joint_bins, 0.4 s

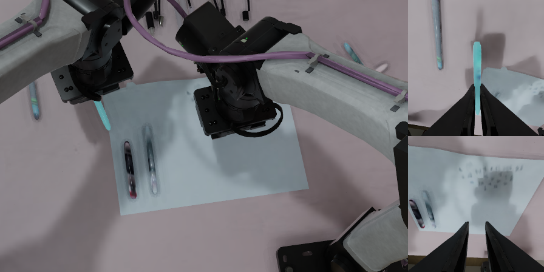R joints 34 96 58 -53 1 26, 226 -160 72, -1 -2 -100, 14 -99 2, 27. L joints -44 124 95 -62 -3 -60, 301 34 67, 3 4 -100, 28 -96 -3, 7. Camera -1 2 851, 26 -15 -95, -14 -98 12

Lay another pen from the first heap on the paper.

94 121 121 129 127 85 78 116 134 138 123 129 123 0
